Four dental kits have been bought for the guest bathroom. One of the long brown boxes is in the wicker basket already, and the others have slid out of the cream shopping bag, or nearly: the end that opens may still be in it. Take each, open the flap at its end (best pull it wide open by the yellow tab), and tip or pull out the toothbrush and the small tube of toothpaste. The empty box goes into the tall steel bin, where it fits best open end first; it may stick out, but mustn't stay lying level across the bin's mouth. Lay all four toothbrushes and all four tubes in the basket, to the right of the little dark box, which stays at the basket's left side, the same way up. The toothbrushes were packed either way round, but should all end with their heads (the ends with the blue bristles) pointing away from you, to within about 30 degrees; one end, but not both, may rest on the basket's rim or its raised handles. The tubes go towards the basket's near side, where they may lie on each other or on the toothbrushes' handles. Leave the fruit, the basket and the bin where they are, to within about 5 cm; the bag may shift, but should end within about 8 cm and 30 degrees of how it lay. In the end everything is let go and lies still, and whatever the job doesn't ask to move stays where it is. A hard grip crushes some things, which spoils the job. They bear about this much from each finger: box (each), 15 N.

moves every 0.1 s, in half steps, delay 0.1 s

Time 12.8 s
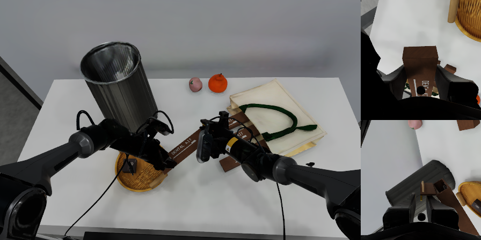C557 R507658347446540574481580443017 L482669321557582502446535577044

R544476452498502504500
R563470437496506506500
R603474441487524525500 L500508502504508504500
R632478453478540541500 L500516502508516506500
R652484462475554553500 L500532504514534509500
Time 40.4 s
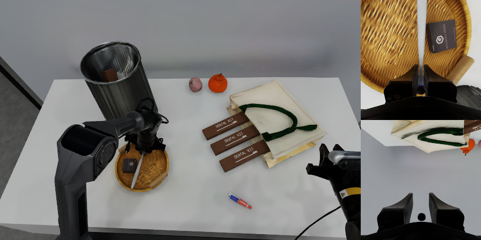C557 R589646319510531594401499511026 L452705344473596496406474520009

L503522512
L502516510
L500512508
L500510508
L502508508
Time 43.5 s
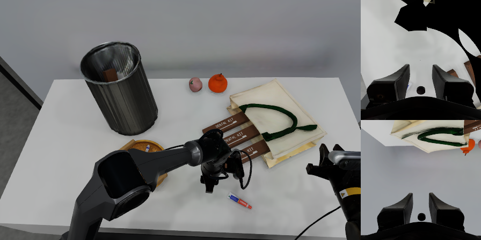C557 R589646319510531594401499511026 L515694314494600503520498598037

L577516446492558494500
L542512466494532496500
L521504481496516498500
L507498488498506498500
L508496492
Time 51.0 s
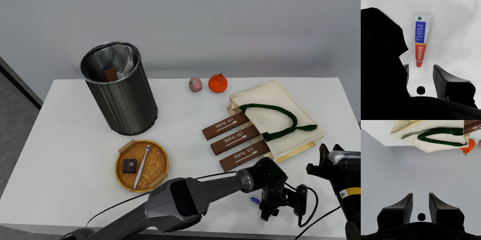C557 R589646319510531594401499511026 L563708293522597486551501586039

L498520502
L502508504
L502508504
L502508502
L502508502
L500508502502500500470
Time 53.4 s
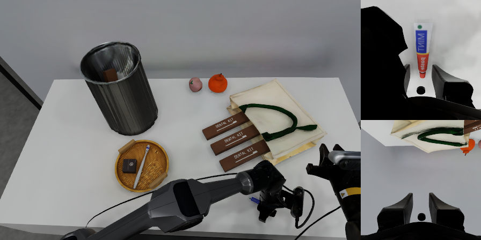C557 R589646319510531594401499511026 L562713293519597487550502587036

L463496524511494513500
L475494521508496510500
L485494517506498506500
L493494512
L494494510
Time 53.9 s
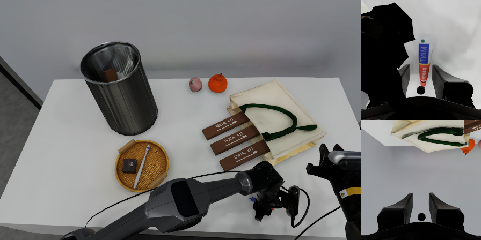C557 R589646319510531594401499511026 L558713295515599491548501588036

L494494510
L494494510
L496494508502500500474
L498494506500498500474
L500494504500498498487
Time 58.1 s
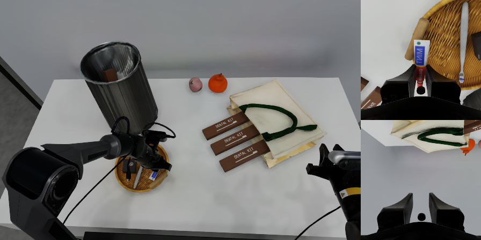C557 R589646319510531594401499511026 L468696327516598510409511540015

L482578495498492502500
L492562490
L493550488
L493532486
L493524486
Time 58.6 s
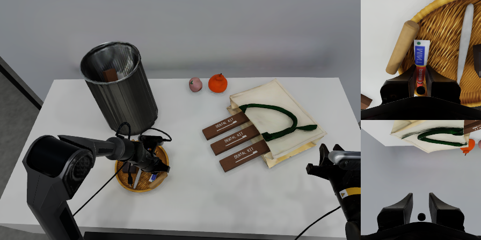C557 R589646319510531594401499511026 L466706329516598512407511535015

L491518486
L491518484
L491516484
L491516484
L493514486
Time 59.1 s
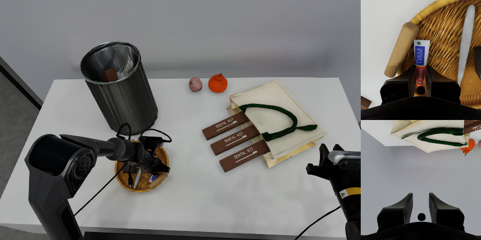C557 R589646319510531594401499511026 L465707328516598512407511535015

L496508492
L498504498
hold
hold
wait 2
L500500500500500500514
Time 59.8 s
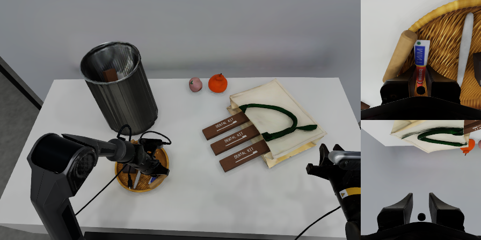C557 R589646319510531594401499511027 L465709327515598511407510535015

L500500500500500500512
L500484500500500500506
L500466500
L510430502502504498500
L518400505506508498500
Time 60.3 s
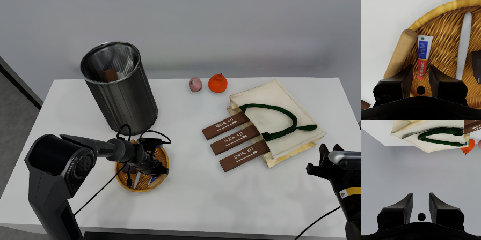C557 R589646319510531594401499511027 L464706327515598511407510535026

L557388511514524495507
L595388515520540493507
L633420517523550489511
L651452517523554487509
L663476514523556485512
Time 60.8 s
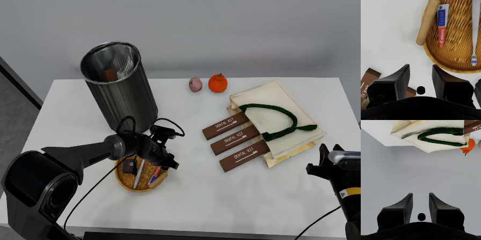C557 R589646319510531594401499511027 L479689329522596516417509555038

L667490516523554485508
L669492518527552485512
L671488518529552483509
L659512514523548485510
L645538511519544489507
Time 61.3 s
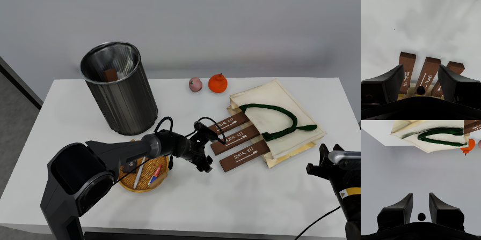C557 R589646319510531594401499511027 L512689331537591520445505583057

L602548505512530495505
L568546501506520498500
L540520502504510498500
L526500505504504496500
L520488503504502496500
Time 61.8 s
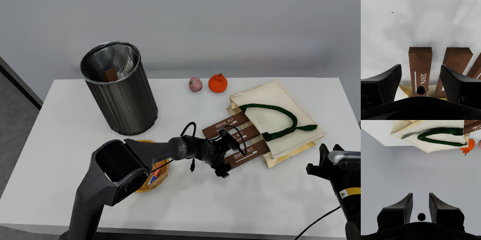C557 R589646319510531594401499511027 L527700332542589517461501592064

L518484503
L518486501
L516486501
L512490501
L508492500
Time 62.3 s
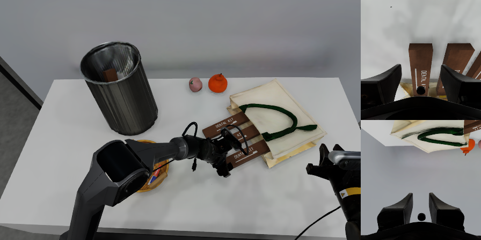C557 R589646319510531594401499511027 L528699332543589518462500592064

L504496500
hold
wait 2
L508510504
L514522507
L525544511
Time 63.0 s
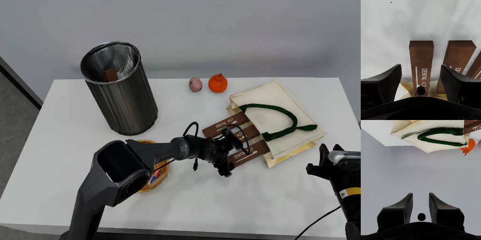C557 R589646319510531594401499511027 L530699332543588518462500592064

L529560511
L527560511
L522550509
L512530505
L504514502
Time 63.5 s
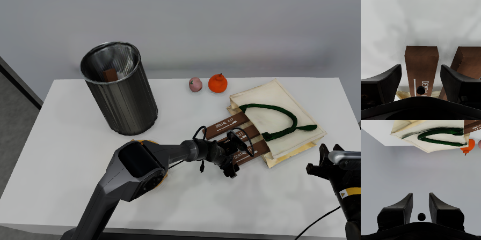C557 R589646319510531594401499511027 L535709335543588518461501592064

L500506500
hold
L500504500
L500504500
L500504500500502500478
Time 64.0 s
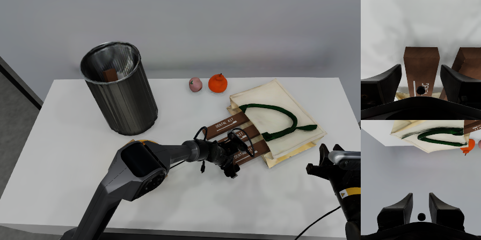C557 R589646319510531594401499511027 L535710335544588518461501592064

L500504498500502500478
L498502500500500500489
hold
hold
hold
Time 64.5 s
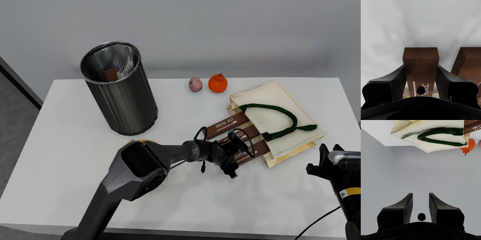C557 R589646319510531594401499511027 L535710335544588518462500592044

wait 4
R480500507500490490500 L492494496
R463502512501480482500 L484486493
R425500526504458462500 L453474478
R398502535505444448500 L426460470
R376504538509434435500 L416432470500502496500
R370504538513432429500 L417408478500500494500
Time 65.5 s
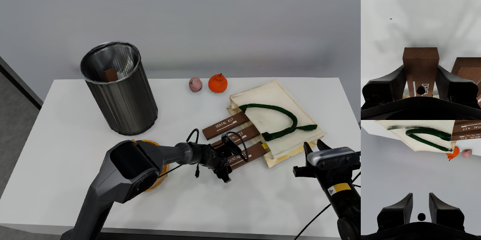C557 R577647323494531595403520488027 L527707330543589516462502592044

R366508537518432427500 L417378484496498490500
R366512535520432427500 L415362482489496489500
R363514533525434429500 L393374475477490489500
R363518533527434431500 L372394466466484492500
R365524529529436433500 L358422459458480492500
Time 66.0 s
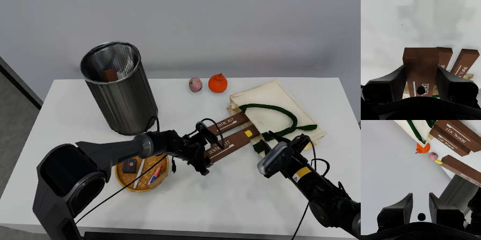C557 R549652331465533588440564452027 L508683328548587514457510590044

R369526526531438434500 L354436455454478492500
R397522519528452449500 L384452460464484494500
R422516512522462461500 L414462466474488493500
R456508504513478479500 L455476474484496497500
R476502501506490490500 L481486481492500498500
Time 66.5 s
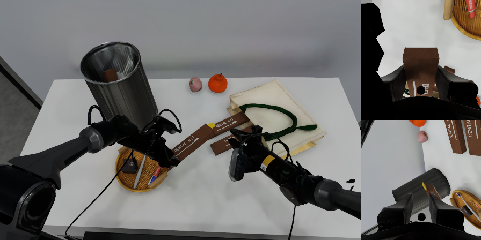C557 R527657336448536577487586451027 L484671323551586501445532577044

R488502499502496496500 L495492484
R494502498 L497494488
R496504498 L497496488
R498504498 L498496490
L498496492
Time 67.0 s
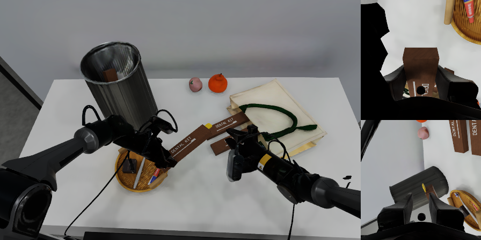C557 R526657336446535577491588453027 L482670322552586500445534576044

L500498494
hold
hold
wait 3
R494502506508496492500
R489504511513492483500
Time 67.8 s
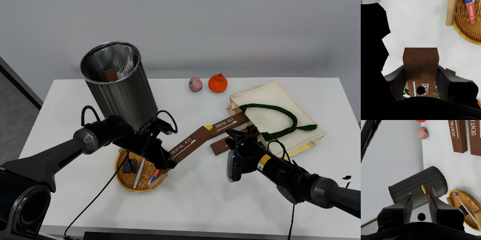C557 R525657336446536576492588453027 L482670321552586499445534576044

R477508519526484463500
R467510526538478450500
R464514534536478452500
R466516538528484463500
R466514540515492481500
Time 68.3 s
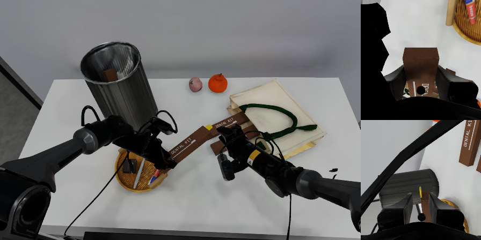C557 R519660340446537576522593470027 L482670321552586499445534576044

R468514542508496494500
R474512535
R479508529
R489502517
R494498506
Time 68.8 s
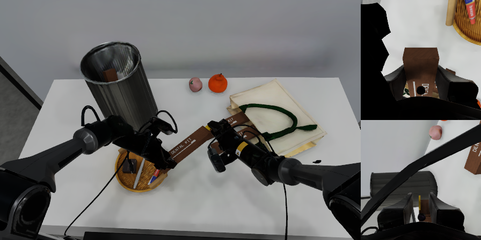C557 R514664348447537576528593475027 L482670321552586499445534576044

R498496500
R498496500
R498496500502500500479
R498496500502500500479
R498496500502500500492
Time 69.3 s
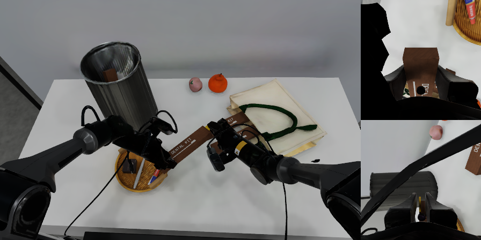C557 R514664348447537576528593475008 L482670321552586498445534576044

hold
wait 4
R502500502493504510500
R504502502485508521500
R508506502470518542500
R512512501461524558500
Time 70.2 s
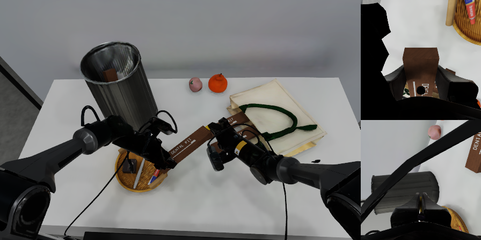C557 R514664349447537576521593470003 L482670321552586499445534576044

R512516499453528568500
R512518499451528570500
R510520496450528573500
R510520494450528573500
R508520492450530573500
